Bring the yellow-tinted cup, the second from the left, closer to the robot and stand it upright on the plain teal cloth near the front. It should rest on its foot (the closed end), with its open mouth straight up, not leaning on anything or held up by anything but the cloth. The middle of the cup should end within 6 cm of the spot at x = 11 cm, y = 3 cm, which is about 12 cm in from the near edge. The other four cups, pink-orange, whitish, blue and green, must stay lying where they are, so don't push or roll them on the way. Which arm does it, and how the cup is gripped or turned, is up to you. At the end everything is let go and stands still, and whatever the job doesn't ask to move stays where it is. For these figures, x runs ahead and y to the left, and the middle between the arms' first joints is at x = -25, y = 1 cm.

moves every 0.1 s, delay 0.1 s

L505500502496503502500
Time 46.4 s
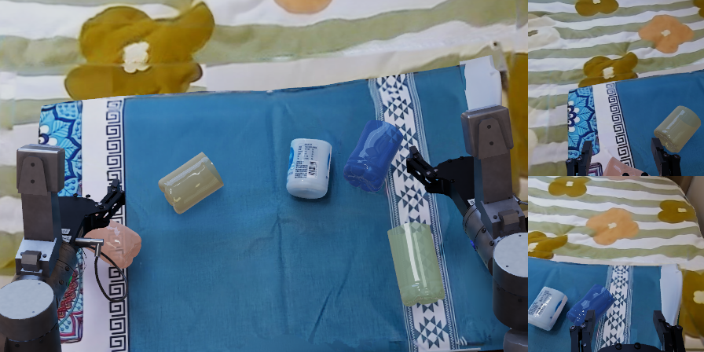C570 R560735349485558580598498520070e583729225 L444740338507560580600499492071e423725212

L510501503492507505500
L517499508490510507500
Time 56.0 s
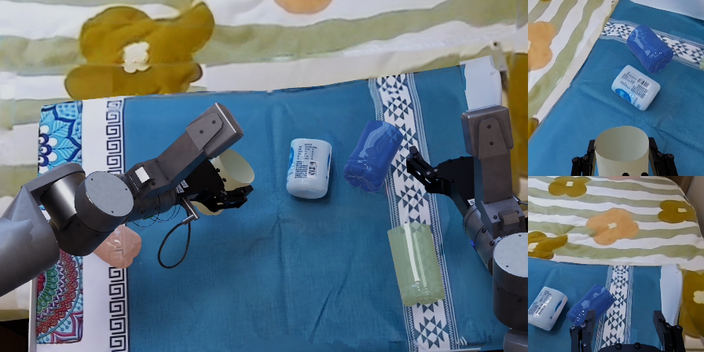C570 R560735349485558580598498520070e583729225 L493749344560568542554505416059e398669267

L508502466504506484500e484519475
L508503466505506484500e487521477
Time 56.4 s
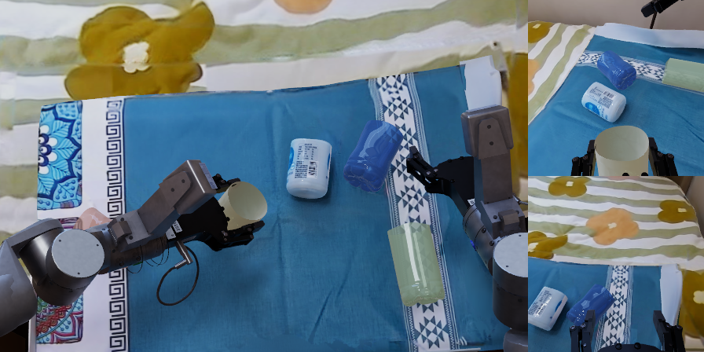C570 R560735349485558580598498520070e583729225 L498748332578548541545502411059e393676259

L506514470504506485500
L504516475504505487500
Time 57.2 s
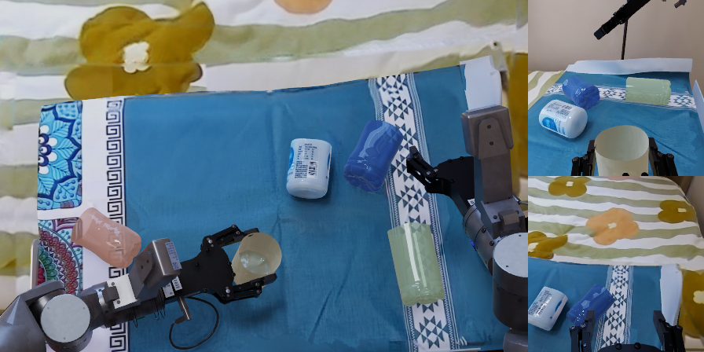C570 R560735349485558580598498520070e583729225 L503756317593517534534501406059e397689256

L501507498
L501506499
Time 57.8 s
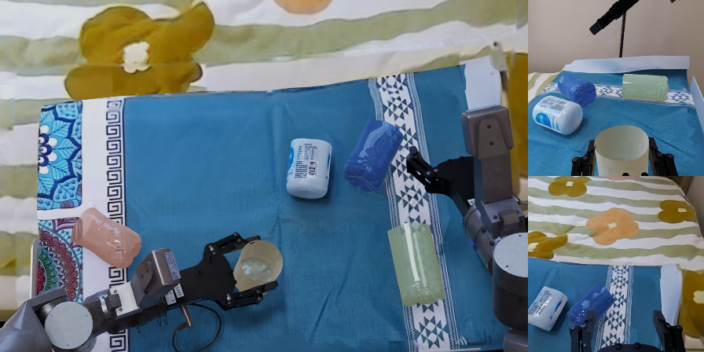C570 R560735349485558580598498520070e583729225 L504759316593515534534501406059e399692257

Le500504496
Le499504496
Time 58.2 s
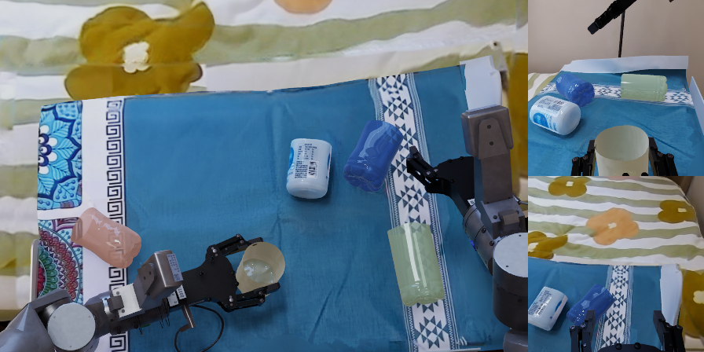C570 R560735349485558580598498520070e583729225 L504760316593514533533501406059e399694256

L498501501
L498501501
L498501501
L498501501
L499501500
L499501500
hold
L499501500500500500514
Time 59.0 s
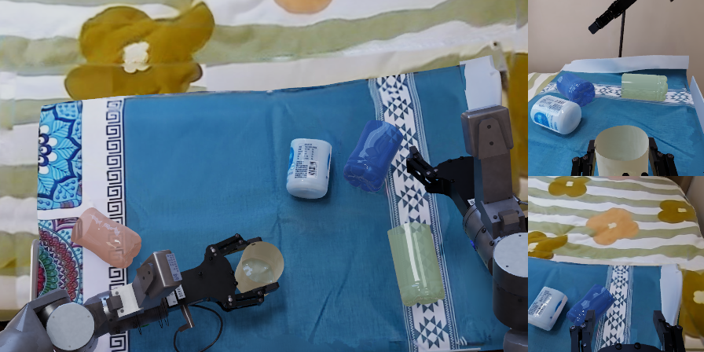C570 R560735349485558580598498520070e583729225 L504760316593515533534501406059e399694256

L498501500500500500512
L494493498500500500509
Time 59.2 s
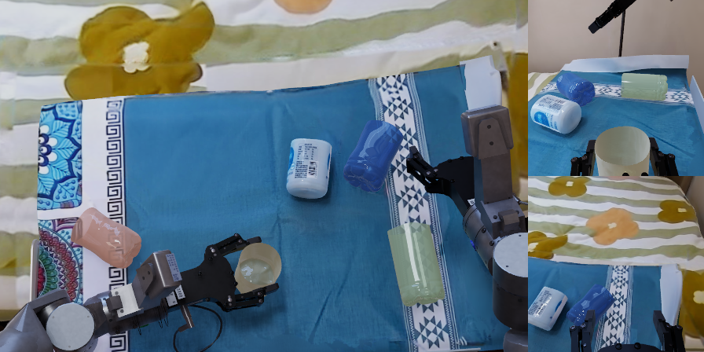C570 R560735349485558580598498520070e583729225 L504760316593515533534501406065e399693255

L489485497
L485472495
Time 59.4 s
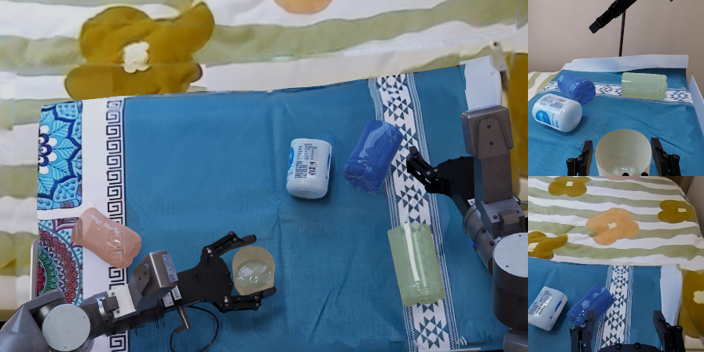C570 R560735349485558580598498520070e583729225 L502759315593515534534501406069e398692254

L483464494
L485458495
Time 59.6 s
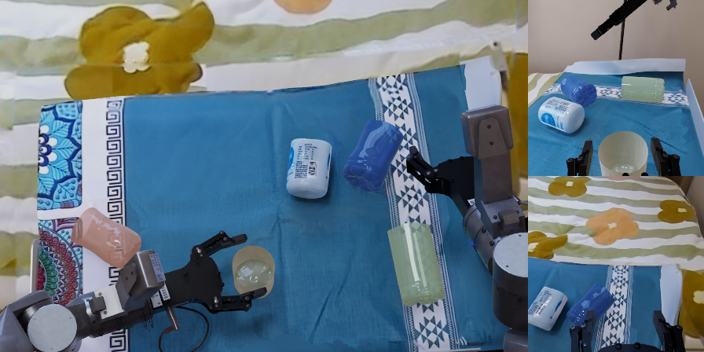C570 R560735349485558580598498520070e583729225 L499753314593515534534501406069e394688252

L488457497
L495472499
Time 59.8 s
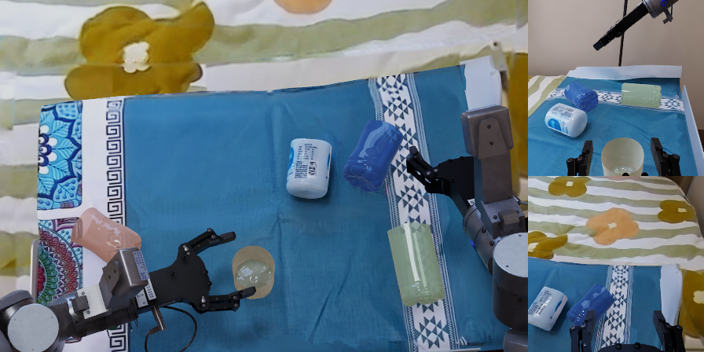C570 R560735349485558580598498520070e583729225 L495744313593516533534501406069e389682248

L499488500
L501497499
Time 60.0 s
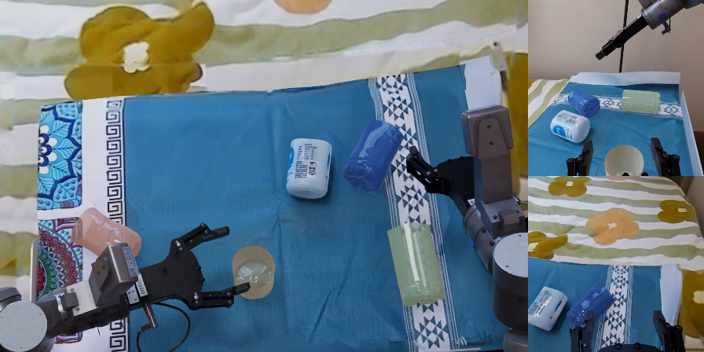C570 R560735349485558580598498520070e583729225 L494741313593515534534501406069e388680246

L501498500
L502498500
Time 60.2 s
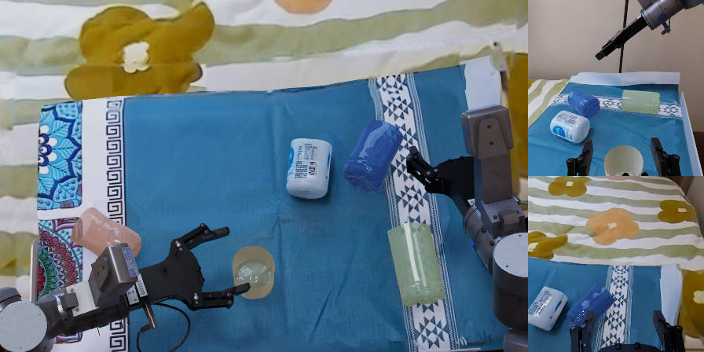C570 R560735349485558580598498520070e583729225 L494741313593515534534501406069e388680246

L502498500
L501498500
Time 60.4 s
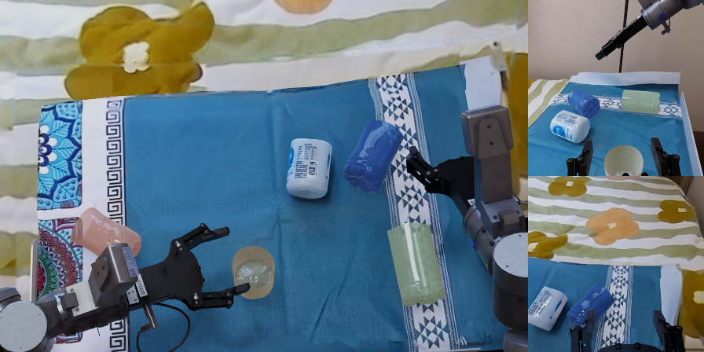C570 R560735349485558580598498520070e583729225 L494741313593515534534501406069e388680246

L502498500
L501498499
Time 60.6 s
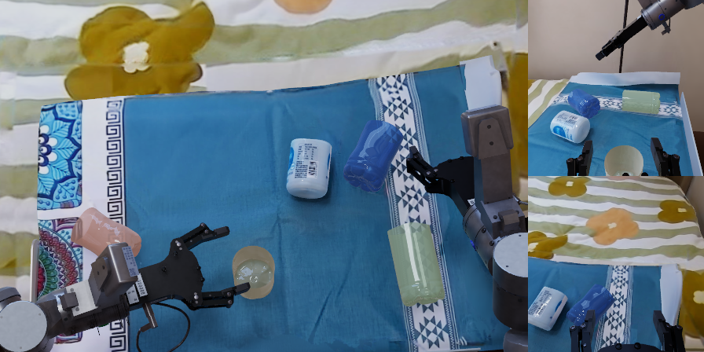C570 R560735349485558580598498520070e583729225 L494741313593515534534501406069e388680246

L501498499
hold
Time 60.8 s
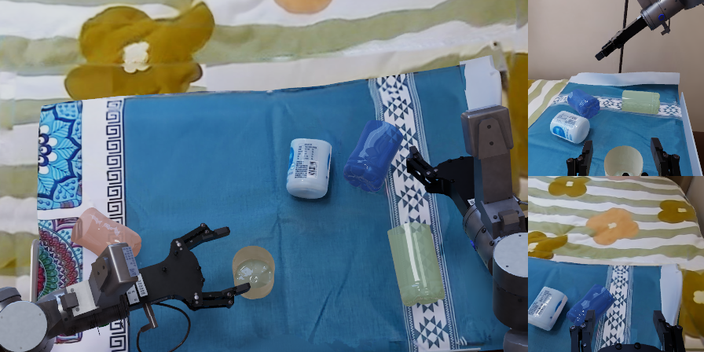C570 R560735349485558580598498520070e583729225 L495741313593515533534501406069e388680246

hold
hold
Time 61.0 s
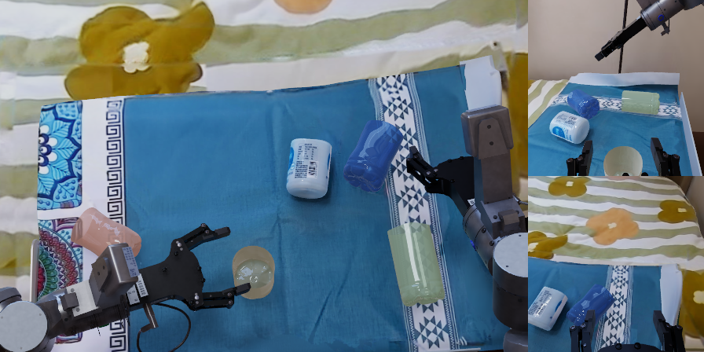C570 R560735349485558580598498520070e583729225 L495741313593515533534501406069e388680246

hold
hold
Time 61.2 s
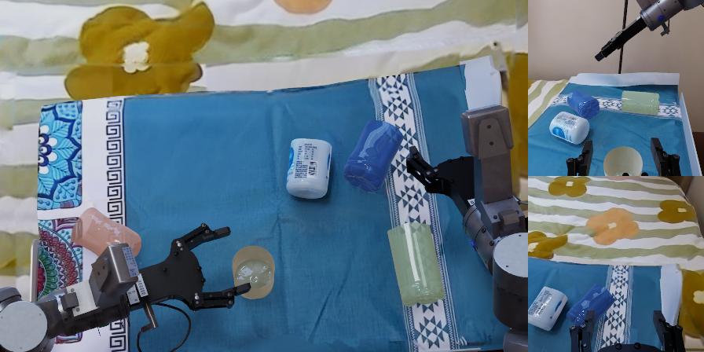C570 R560735349485558580598498520070e583729225 L495741313593515533534501406069e388680246

done
